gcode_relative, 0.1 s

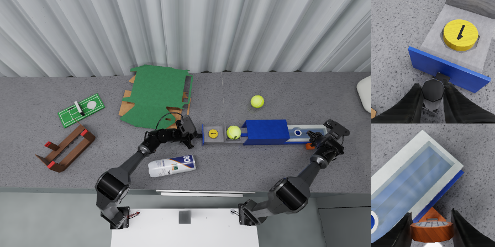R 292 -627 95, 35 -37 -86, -71 -70 2, 35. L 357 -59 64, 31 -67 -67, -91 -41 0, 20. Camera -1 -4 1056, 38 -1 -92, -3 -100 0

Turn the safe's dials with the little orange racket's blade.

T1 G91 G1 X-0.1 Y0.0 Z-1.1 A0.0 B0.0 C0.0 S0.0
T2 G91 G1 X-1.0 Y-0.9 Z-1.9 A0.9 B0.2 C-0.2 S0.0
